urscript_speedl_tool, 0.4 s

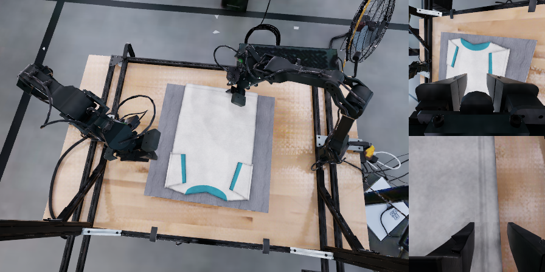R 110 904 508, -54 83 15, 16 -7 98, 27. L -145 713 174, 54 80 -25, -83 55 -3, 27. Camera 1022, 1 95 32, 100 -1 0

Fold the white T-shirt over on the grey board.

speedl(in_tool([0.005, -0.004, 0.013, 0.03, -0.01, 0.00]), a=5) # right
rq_move(140) # right
speedl(in_tool([0.000, 0.000, 0.000, 0.00, 0.00, 0.00]), a=5) # left
rq_move(166) # left
